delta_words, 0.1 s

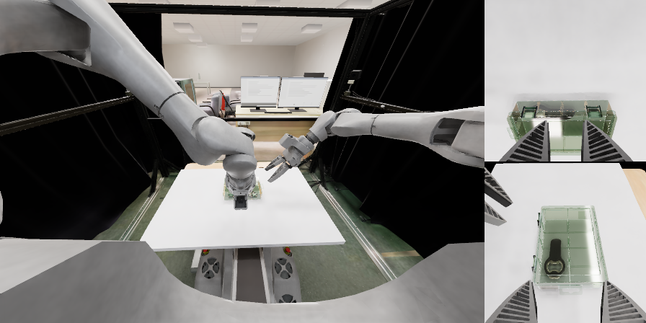R 136 425 537, -64 77 -1, -2 0 100, 80. L -5 428 416, 0 86 51, -100 1 -1, 38. Base. Camera 548, 0 55 84, 100 0 0

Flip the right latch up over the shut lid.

R down 1 near 1 L left 2 near 1 tipaway 0 open 2 B500500500
